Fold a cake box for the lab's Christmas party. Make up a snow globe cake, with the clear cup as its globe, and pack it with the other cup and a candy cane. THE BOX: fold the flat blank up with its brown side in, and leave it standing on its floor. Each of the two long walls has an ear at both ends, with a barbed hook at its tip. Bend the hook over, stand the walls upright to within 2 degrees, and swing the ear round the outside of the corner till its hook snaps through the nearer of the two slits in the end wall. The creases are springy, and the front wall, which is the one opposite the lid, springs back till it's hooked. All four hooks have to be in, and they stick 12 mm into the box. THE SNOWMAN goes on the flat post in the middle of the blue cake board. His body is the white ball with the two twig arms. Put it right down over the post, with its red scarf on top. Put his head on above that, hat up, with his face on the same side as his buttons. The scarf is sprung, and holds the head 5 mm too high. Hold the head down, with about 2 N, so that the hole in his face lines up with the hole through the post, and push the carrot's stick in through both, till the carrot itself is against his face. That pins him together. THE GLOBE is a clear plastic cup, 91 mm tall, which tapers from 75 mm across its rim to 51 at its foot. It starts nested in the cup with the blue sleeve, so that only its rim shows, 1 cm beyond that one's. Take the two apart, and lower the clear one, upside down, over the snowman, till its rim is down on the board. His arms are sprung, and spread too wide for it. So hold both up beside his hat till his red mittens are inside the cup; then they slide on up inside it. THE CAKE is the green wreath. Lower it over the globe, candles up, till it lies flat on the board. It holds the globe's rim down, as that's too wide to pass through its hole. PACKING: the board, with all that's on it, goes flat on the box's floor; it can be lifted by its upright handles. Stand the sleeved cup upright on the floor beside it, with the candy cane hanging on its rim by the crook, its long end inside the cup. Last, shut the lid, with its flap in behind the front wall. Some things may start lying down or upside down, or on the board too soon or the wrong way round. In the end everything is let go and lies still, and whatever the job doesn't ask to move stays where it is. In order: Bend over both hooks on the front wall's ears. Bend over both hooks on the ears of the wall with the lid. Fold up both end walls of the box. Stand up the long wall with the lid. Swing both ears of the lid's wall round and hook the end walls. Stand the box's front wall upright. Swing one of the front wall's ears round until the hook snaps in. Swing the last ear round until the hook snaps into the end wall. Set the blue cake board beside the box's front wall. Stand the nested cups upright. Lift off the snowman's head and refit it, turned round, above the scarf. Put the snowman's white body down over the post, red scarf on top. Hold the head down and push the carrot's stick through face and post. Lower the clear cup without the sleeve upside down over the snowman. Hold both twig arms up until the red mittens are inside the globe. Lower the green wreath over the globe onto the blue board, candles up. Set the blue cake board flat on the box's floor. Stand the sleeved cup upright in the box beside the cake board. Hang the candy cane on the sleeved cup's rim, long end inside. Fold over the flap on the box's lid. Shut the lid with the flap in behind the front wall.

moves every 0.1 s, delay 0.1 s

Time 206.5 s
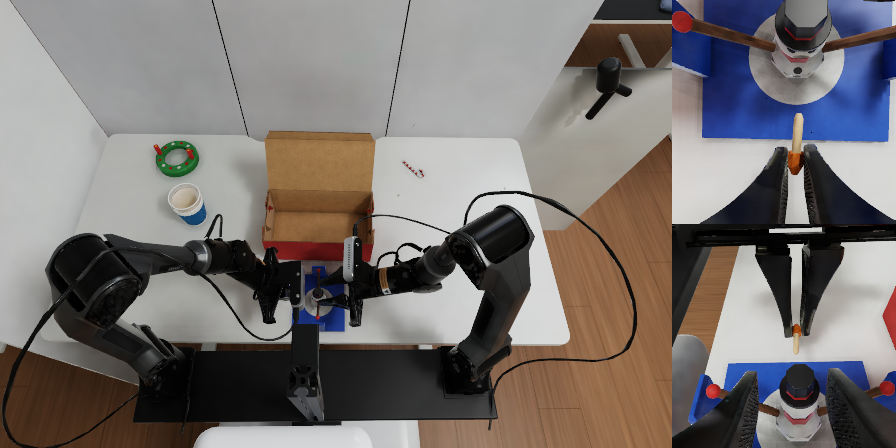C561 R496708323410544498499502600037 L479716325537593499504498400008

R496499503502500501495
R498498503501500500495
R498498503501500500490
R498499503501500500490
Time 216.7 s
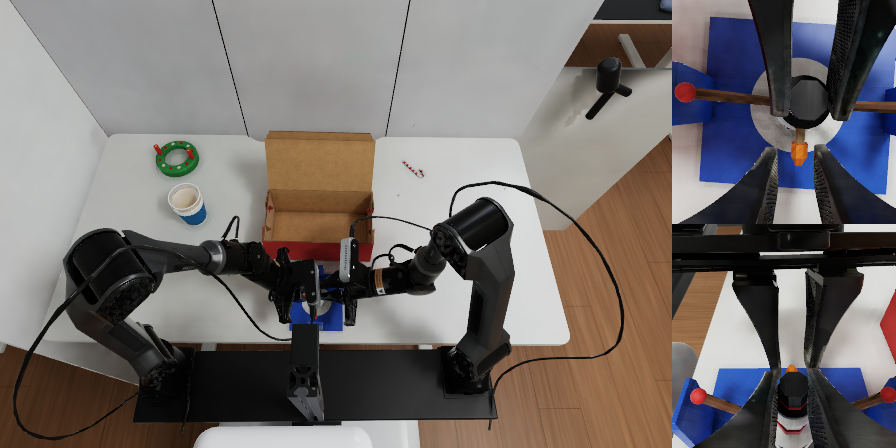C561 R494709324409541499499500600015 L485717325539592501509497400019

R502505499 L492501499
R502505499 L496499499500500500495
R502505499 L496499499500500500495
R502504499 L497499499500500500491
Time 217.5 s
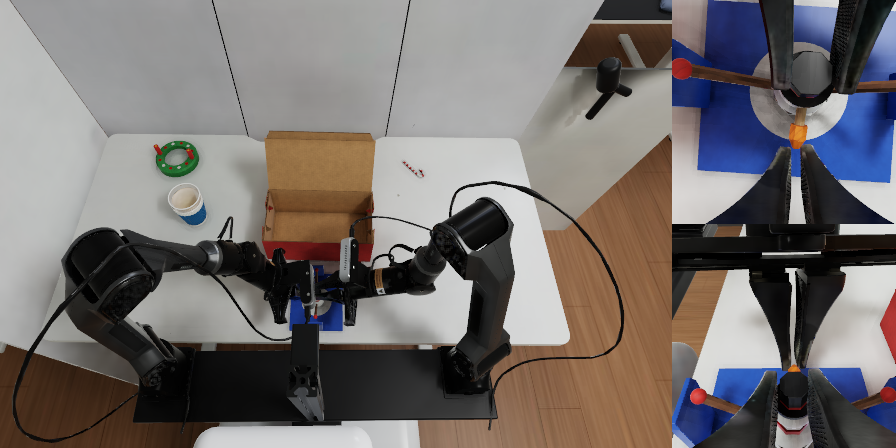C561 R494709324409541499499500600015 L484718325539592500508497400002

R502505499 L497499499
R502505499 L498498500
R502505499 L498499500
R502505499 L498500499
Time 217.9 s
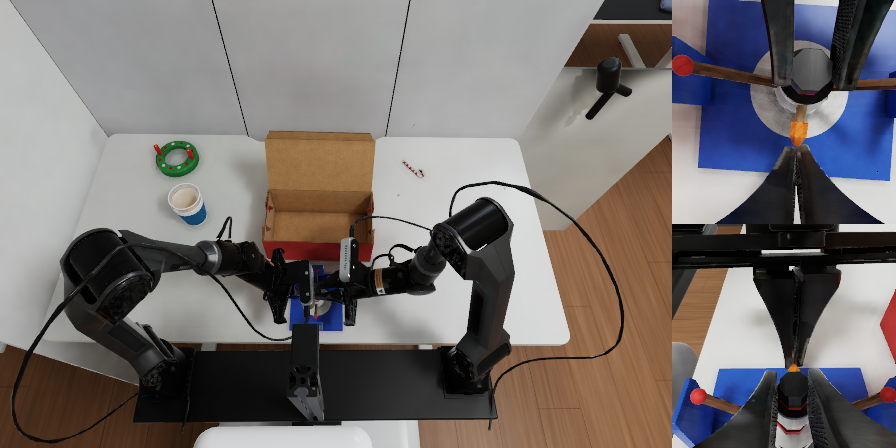C561 R494709324409541499499500600015 L484718325539592501509497400000

R502505499 L502500499
R502505499 L506500499
R502505499 L509500499
R502505499 L511499499
R502505499 L513499500
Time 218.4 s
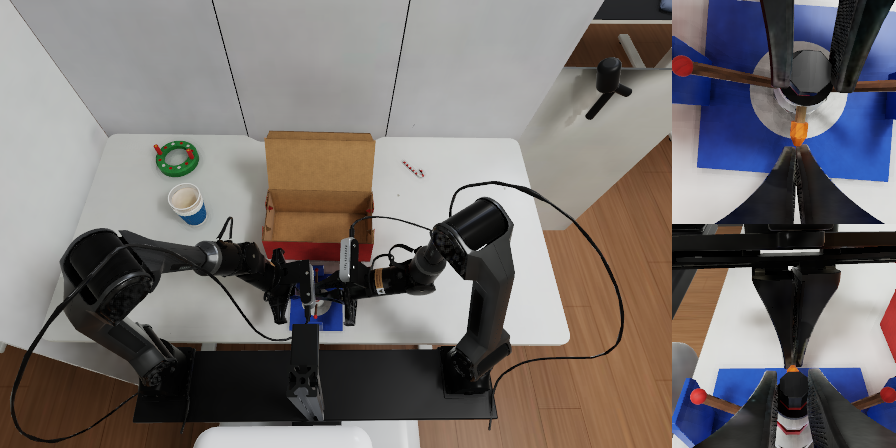C561 R494709324409541499499500600015 L484718325538592501510497401000

R502505499 L515499500
R502505499 L518498500
R502505499 L520497500
R502505499 L519496500
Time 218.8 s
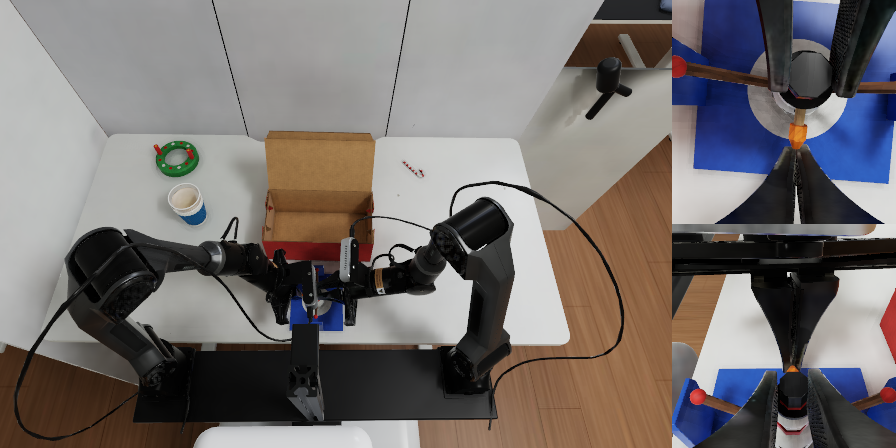C561 R494709324409541499499500600015 L484719325537593500510496401000

R501504499 L518495500501501497500
R501505499 L517495501501501497500
R501505499 L517495501501501497500
R501505499 L517495501501501497500
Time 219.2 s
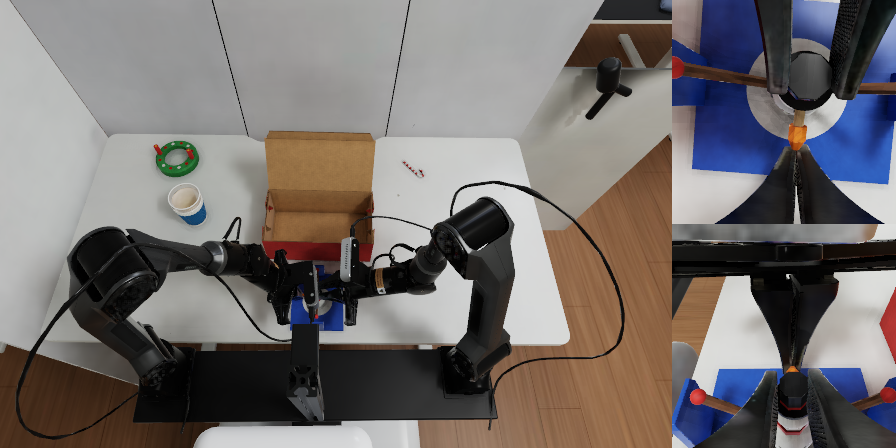C561 R494709324409541499499500600015 L485719325536593500510496401000

R501505499 L517495501501501497500
R501504499 L517495501501501497500
R501505499 L517495501501501497500
R501505499 L517495501501501497500
R501505499 L517495501501502496500
R501505499 L517495501501502496500
R501505499 L516495501501501497500
R501504499 L516495501501501497500
R501505499 L517494501501500497500
R501505499 L517494501501501497500
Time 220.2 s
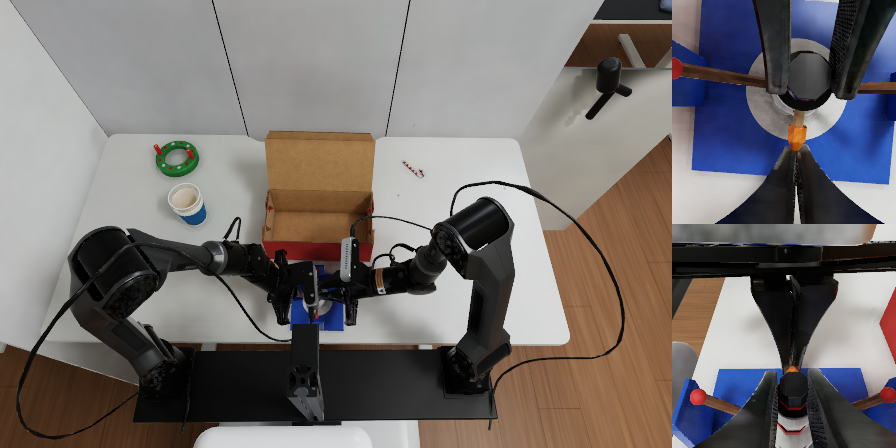C561 R495709324409541499499500600015 L485719325536593500510496401000

R501504499 L517494501501501497500
R501505499 L516495501501501497500
R501505498 L512495501501501497500
R501504497 L507496501501501497500
R501504497 L503497501501501497500
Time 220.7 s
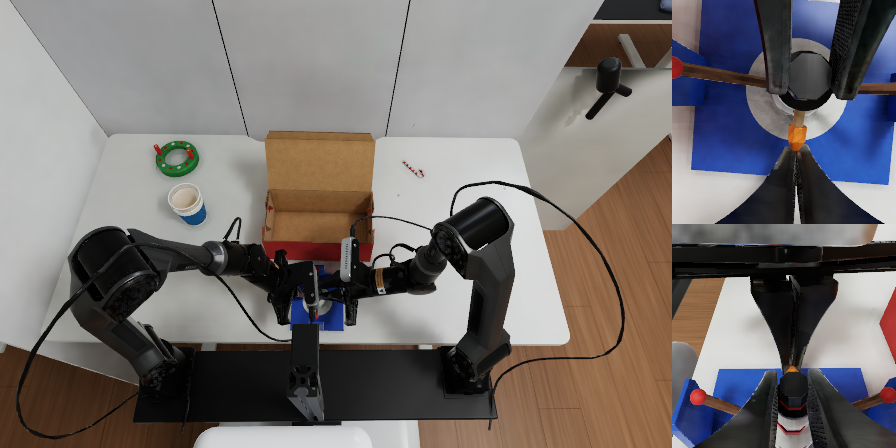C561 R495709324409541499499500600015 L485719325536593500510496401000

R501504496 L498498501501501497500
R501504496 L499497501
R501504496 L500498501
R502504496 L504498500
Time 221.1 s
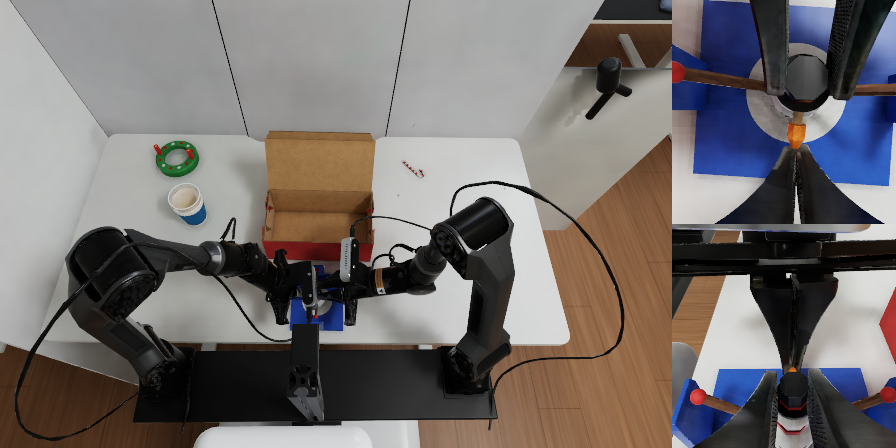C561 R494709324409541499499500600015 L485718325539592500508497400000

R502504496 L507498500
R502504497 L510497500
R502504497 L513496500
R502503496 L510498500
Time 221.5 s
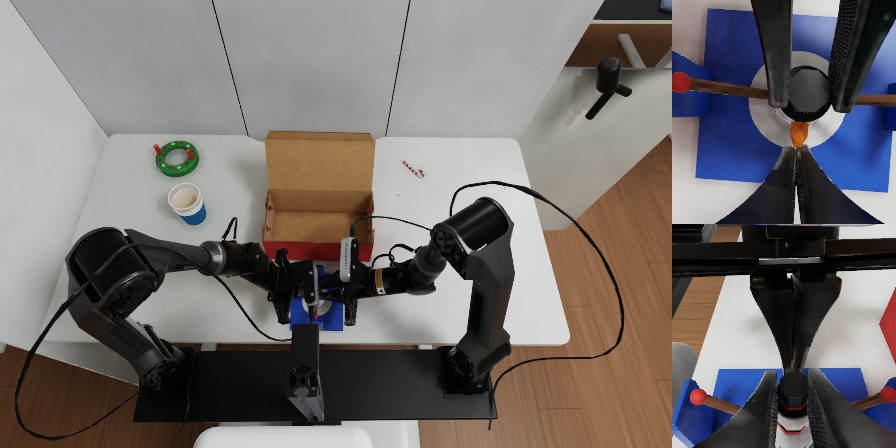C561 R494709324409541499499500600015 L486718325539592501509497400000

R502502496 L508499500
R502501496 L508499500
R502500496 L508498500
R502501497 L508498500
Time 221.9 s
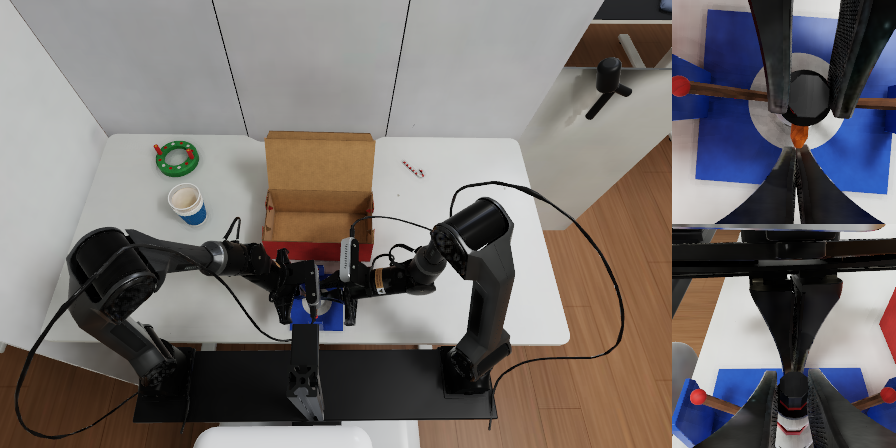C561 R494709324409541499499500600015 L486718325538592501510497401000

R502501499 L507498500
R501501500 L506498500
R501501500 L506498500
R501503499 L507498500
R501505498 L507498500
R501506497 L506498500
R501508496 L506498500
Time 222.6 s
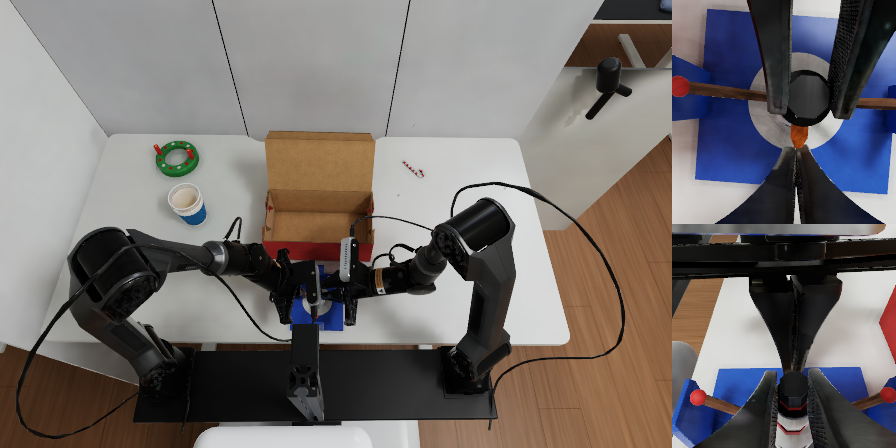C561 R494709324409541499500501600015 L487718325538592501510497401000

R501507496 L506498500
R501505497 L507498500
R501504497 L507498500
R501504498 L506498500
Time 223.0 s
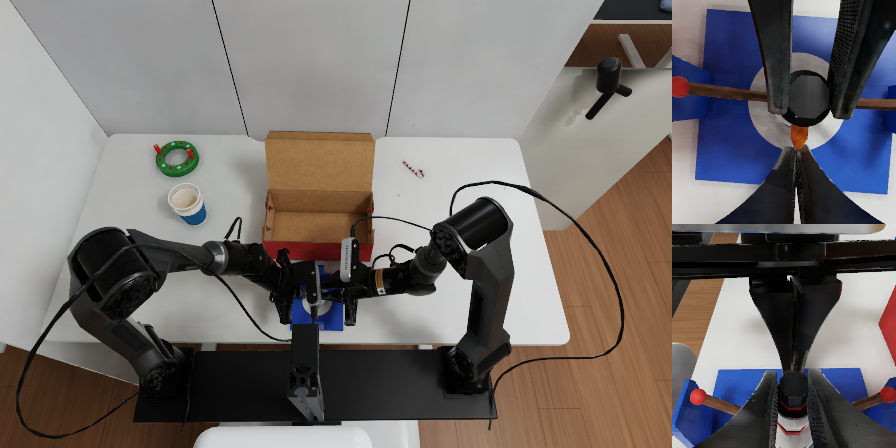C561 R494709324409540500500500600015 L487718325538592501509497400000

R501504498 L506498500
R501504498 L506498500
R501504498 L506498500
R501504498 L506498500
R501504498 L506498500
R501504498 L506498500
R501504498 L506498500
R501504498 L506498500
R501504498 L506498500
R501504498 L506498500
R501504498 L506498500
R501504498 L506498500
R501504498 L506498500
R501504498 L506498500
R501504498 L506498500
R501503499 L505498500
R501501499 L504498500
R500500499 L503498500
R500499500 L502498500
R500497500 L498498500
R500496499 L493498500
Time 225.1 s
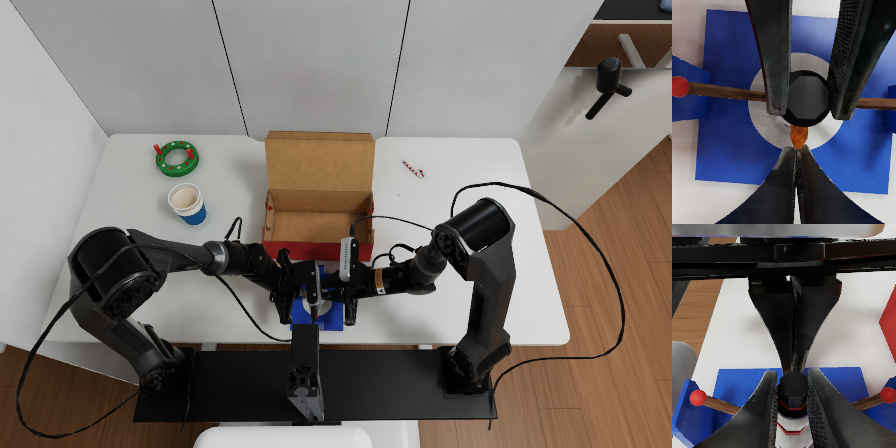C561 R494709324409542499500501600015 L487718325538592501509497400000

R500495499501500499514 L489499501
R500493499 L485499500
R499492499501500501496 L487500499
R498489499500500503491 L490501497
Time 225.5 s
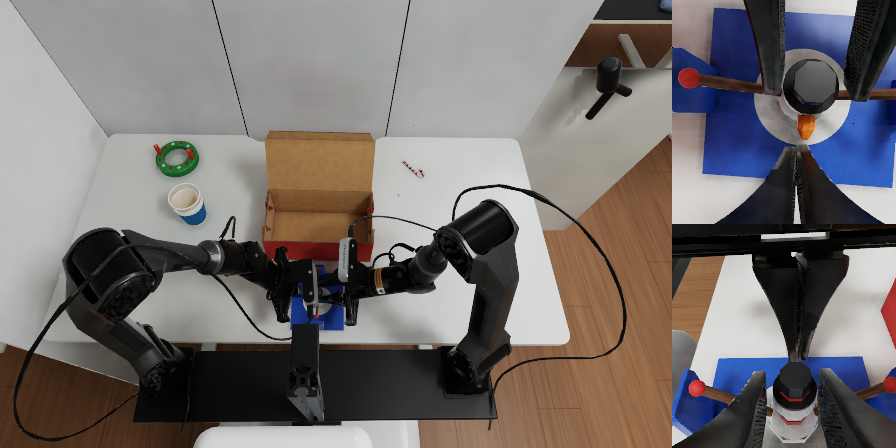C561 R496711324412548500500501600024 L485717326540592502509498400000

R496486499501499505495 L493501497
R496486499501499505495 L494501496
R496486499501499505495 L494501496
R496486499501499505505 L494501496
